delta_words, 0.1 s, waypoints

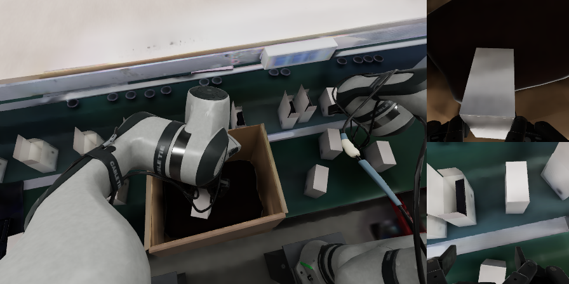R 502 687 475, -1 92 40, 100 2 -3, 80. L -32 618 128, -7 94 -33, 99 2 -16, 49. Camera 852, 0 89 45, 100 0 0

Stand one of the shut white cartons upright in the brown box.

R right 17 down 21 away 23 tipaway 1 ccw 1 tipright 1 close 1 L right 13 up 1 away 4 tipnear 5 ccw 6 open 1
